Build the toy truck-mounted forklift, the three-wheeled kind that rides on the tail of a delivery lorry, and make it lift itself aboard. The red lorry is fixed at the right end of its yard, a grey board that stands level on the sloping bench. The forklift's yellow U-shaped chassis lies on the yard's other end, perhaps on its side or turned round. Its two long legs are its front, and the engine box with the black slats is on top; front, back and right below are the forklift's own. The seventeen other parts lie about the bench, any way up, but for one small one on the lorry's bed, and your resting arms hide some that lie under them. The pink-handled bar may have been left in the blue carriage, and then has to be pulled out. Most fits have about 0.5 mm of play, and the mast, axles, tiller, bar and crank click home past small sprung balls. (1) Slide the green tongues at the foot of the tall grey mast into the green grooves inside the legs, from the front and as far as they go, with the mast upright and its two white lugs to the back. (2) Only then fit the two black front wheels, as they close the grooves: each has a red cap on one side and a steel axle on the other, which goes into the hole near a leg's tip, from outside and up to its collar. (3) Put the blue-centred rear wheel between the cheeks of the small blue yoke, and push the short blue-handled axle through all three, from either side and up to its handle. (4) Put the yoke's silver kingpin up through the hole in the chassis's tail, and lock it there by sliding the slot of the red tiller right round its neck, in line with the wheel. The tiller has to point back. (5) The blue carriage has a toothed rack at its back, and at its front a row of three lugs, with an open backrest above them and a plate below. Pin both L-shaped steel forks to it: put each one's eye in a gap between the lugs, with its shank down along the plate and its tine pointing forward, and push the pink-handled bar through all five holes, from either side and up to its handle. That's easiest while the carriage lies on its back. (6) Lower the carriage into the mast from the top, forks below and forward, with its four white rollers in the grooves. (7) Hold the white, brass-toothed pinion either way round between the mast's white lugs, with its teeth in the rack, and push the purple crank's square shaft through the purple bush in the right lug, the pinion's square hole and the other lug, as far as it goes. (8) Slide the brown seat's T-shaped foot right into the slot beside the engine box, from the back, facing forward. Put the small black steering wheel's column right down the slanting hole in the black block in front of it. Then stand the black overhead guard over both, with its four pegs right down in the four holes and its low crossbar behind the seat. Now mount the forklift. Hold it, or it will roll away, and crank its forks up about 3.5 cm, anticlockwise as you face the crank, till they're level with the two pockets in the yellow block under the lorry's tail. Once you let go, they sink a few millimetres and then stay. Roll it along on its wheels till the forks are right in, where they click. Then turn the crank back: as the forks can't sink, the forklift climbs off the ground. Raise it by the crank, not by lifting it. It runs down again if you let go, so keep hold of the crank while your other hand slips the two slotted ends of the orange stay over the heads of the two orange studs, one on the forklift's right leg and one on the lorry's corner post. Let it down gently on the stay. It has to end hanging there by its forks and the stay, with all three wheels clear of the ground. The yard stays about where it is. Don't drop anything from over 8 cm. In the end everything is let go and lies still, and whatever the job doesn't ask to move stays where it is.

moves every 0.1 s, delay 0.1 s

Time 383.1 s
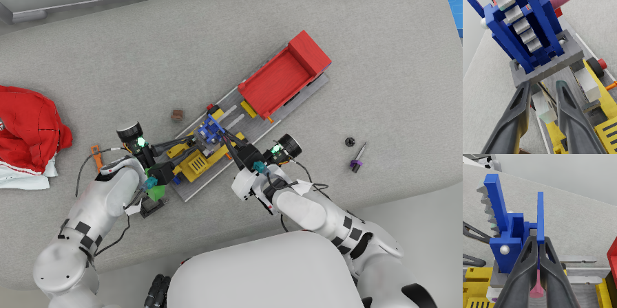C583 R499712286438526574576499565004e562710232 L486723280584528546533540415018e441689225

R500503500
R500503500
R500504500
R500504500
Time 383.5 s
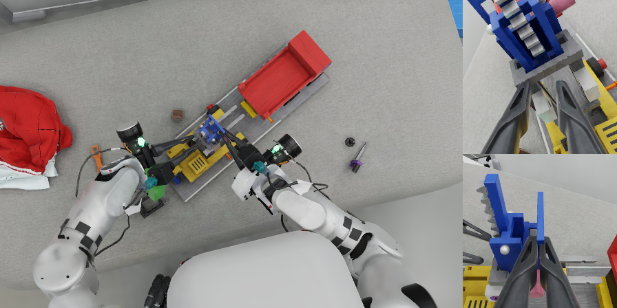C583 R499713286438526574576499565004e562711231 L486723280584528546533540415018e441689225

R500503500
R500503500
R500503500
R499503500
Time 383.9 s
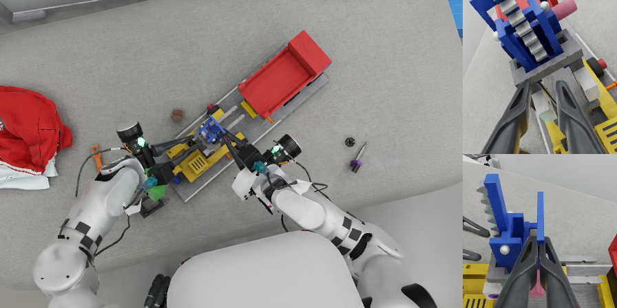C583 R499715286438526574576499565004e562711231 L486723280584528546533540415018e441689225

R499503500
R500503500
R500503500
R500503500
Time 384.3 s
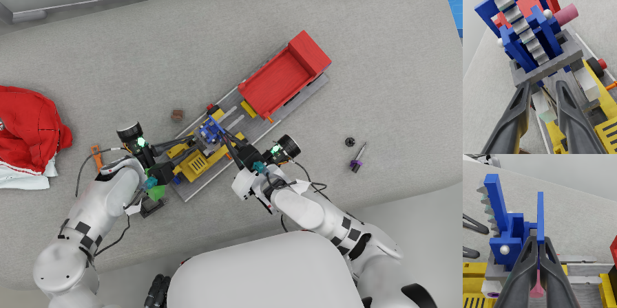C583 R499716286438526574576499565004e562711231 L486723280584528546533540415018e441689225

R500503499
R500503499
R500503500
R500503500
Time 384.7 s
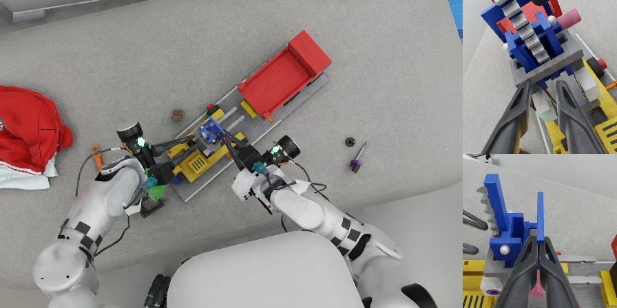C583 R499717286438526574576499565004e562711230 L486723280584528546533540415018e441689225

R500503500
R499503500
R499503500
R500503500
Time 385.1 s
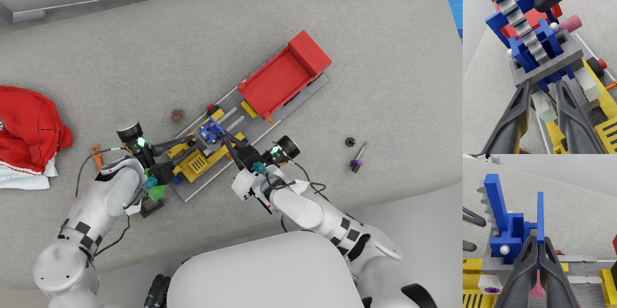C583 R499718286438526574576499565004e562711230 L486723280584528546533540415018e441689225

R500503500
R500503500
R500503500
R500503500
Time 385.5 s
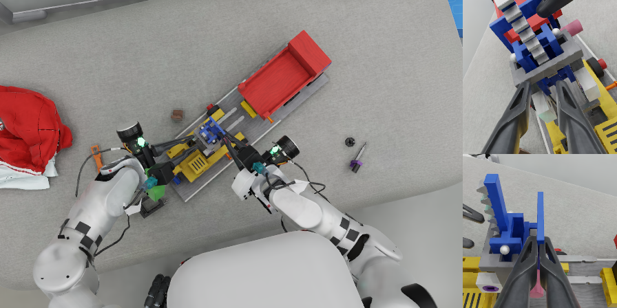C583 R499719286438526574576499565004e562711230 L486723280584528546533540415018e441689225

R500503499
R500503499
R500503500
R499503500
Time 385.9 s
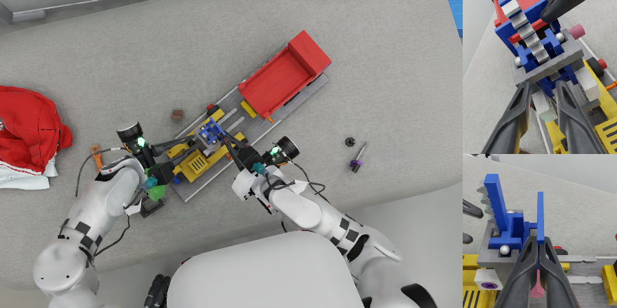C583 R499721286438526574576499565004e562711230 L486723280584528546533540415018e441689225

R499503500
R500503500
R500503500
R500503500
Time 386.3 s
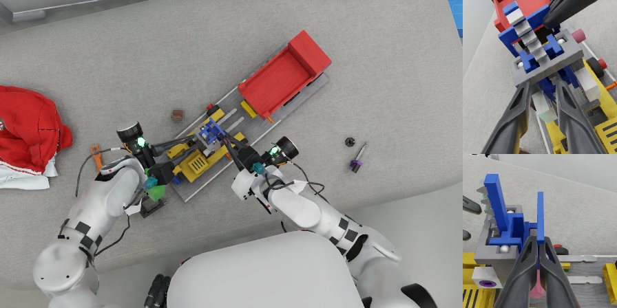C583 R499722286438526574576499565004e562711229 L486723280584528546533540415018e441689225

R500503500
R500503500
R500503500
R500503500
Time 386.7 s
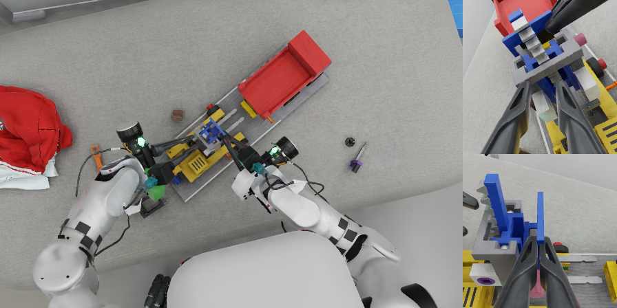C583 R499723286438526574576499565004e562711229 L486723280584528546533540415018e441689225

R500503500
R499503500
R499503499
R500503500
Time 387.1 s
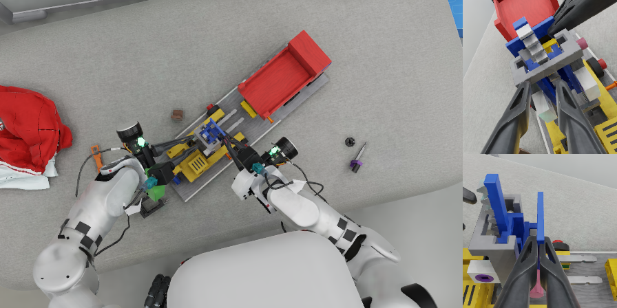C583 R499724286438526574576499565004e561711229 L486723280584528546533540415018e441689225

R500503500
R500503500
R500503500
R500503500
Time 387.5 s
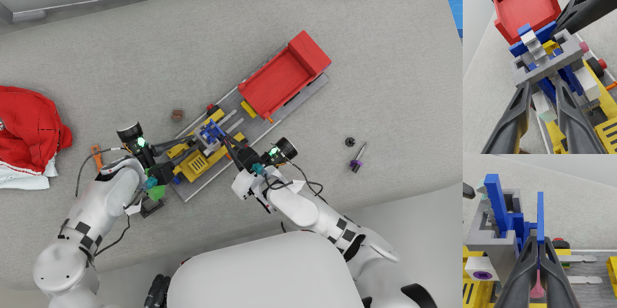C583 R499726286438526574576499565004e561711229 L486723280584528546533540415018e441689225

R500503500
R500503500
R500503500
R499503500
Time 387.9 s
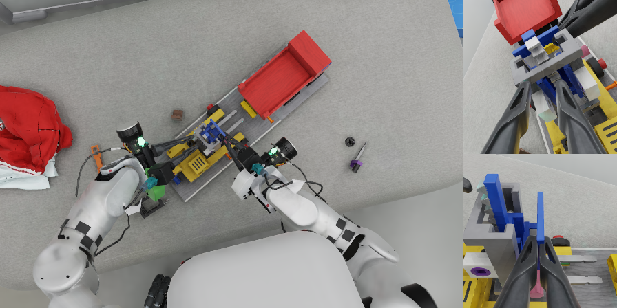C583 R499727286438526574576499565004e561711229 L486723280584528546533540415018e441689225

R499503500
R500502500
R500502500
R500503500
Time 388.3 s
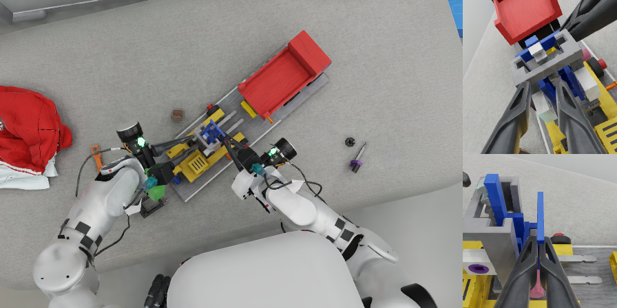C583 R499728286438526574576499565004e560712229 L486723280584528546533540415018e441689225

R500503500
R500503500
R500503500
R500503500
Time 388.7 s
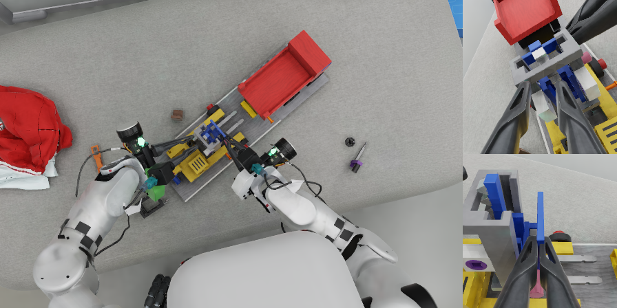C583 R499729286438526574576499565004e560712229 L486723280584528546533540415018e441689225

R499503500
R499503499
R500502500
R500503500
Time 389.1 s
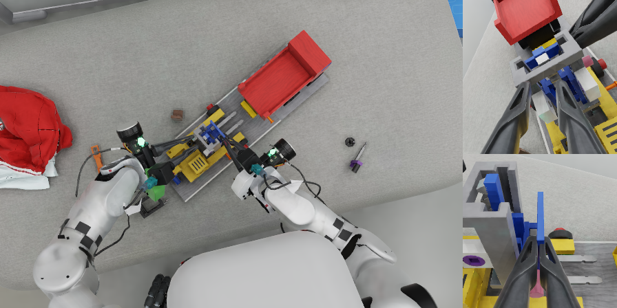C583 R499730286438526574576499565004e560712229 L486723280584528546533540415018e441689225

R500503500
R500503500
R500503500
R500503500
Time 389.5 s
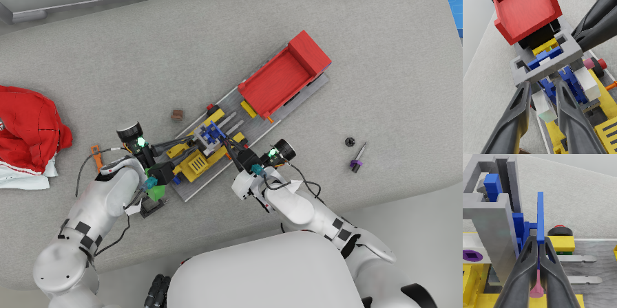C583 R499732286438526574576499565004e560712229 L486723280584528546533540415018e441689225

R499503500
R499503500
R500502500
R500502501
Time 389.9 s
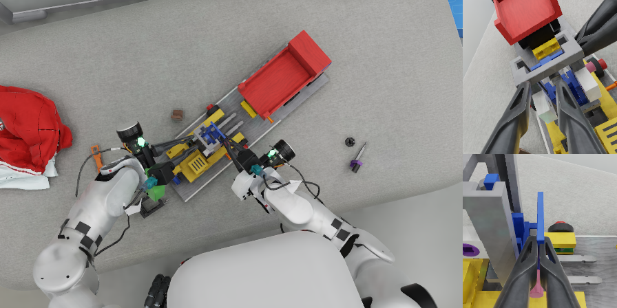C583 R499733286438526574576499565004e559712228 L486723280584528546533540415018e441689225

R500503501
R500502500
R499502500
R499503500
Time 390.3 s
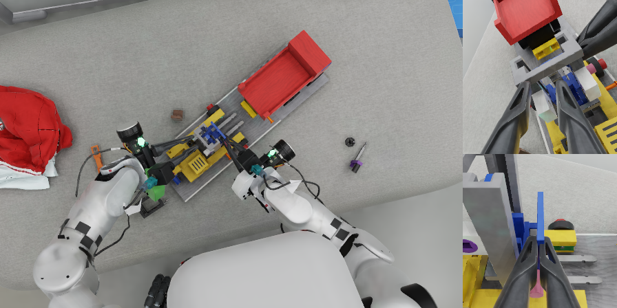C583 R499734286438526574576499565004e559712228 L486723280584528546533540415018e441689225

hold
R500501501
R500502501
hold
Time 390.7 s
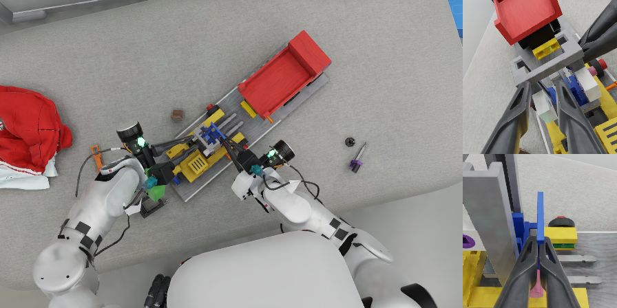C583 R499735286438526574576499565004e558712228 L486723280584528546533540415018e441689225

R500501500
R500502500
R499502500
hold
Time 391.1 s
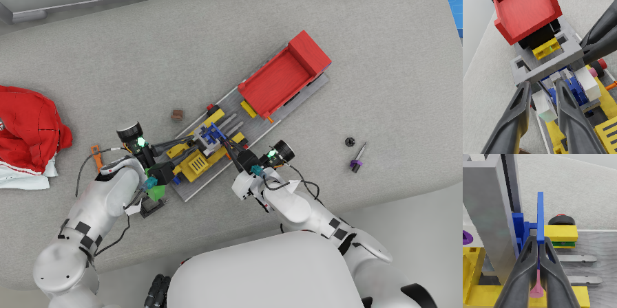C583 R500736286438526574576499565004e558712229 L486723280584528546533540415018e441689225

hold
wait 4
R500500500500500500514
R500500500500500500506
hold
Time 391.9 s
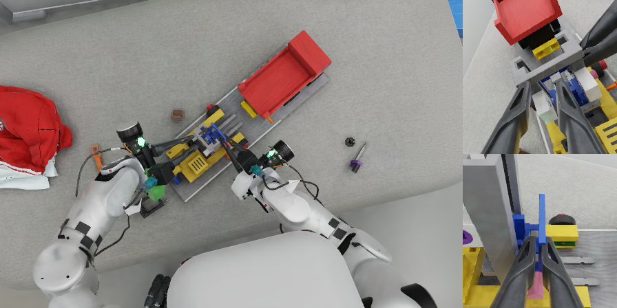C583 R499736286438526574576499565009e558712229 L486723280584528546533540415018e441689225

hold
hold
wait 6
R504499496e505501496
R512496487e515502487
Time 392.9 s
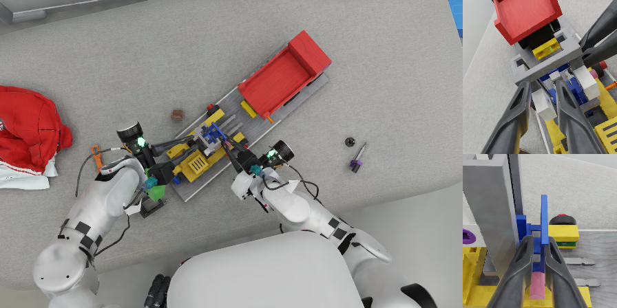C583 R499736285437526574576499565009e558712228 L486723280584528546533540415018e441689225

R515495484e518501485
R509498492e510500492
R503500498
hold
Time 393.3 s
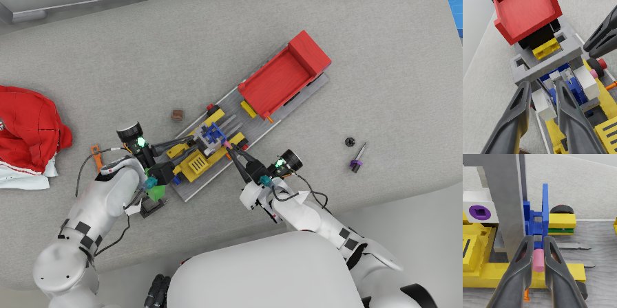C583 R503735281437526574576499565009e563712224 L486723280584528546533540415018e441688226

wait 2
L499501499500502503500e499498501
L497504496499506509500e498492504
L491507494498509516500e496484507
L483509493497512523500e495478509
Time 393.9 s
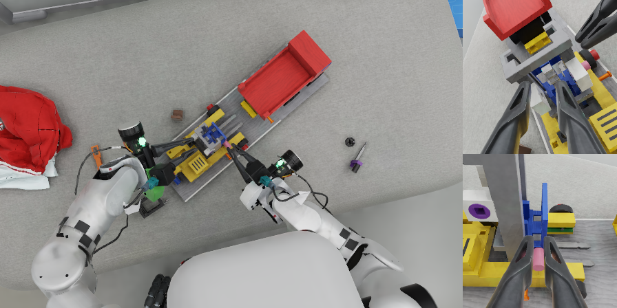C583 R503735281438526574576499565009e563712224 L485725279584536541524542412018e440686227

L474510493496512527500e495475509
L466508494496510528500e495474507
L463505494496507526500e495475505
L467501496497504520500e496479503
